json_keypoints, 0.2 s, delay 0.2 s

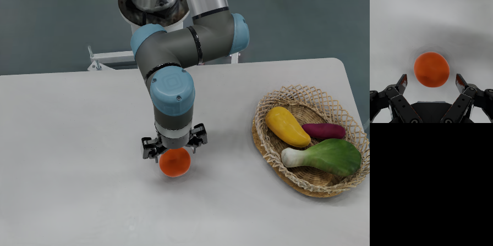R 509 292 79, 0 -1 -100, -62 79 -1, 88. Camera 855 461 973, -43 -18 -89, -39 92 0
{"arm": {"points": [509.1, 292.7, 199.2, 542.7, 249.4, 79.6, 476.2, 334.4, 78.8]}}

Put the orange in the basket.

{"arm": {"points": [509.7, 291.6, 175.6, 543.1, 248.2, 56.0, 476.8, 333.4, 55.3]}}
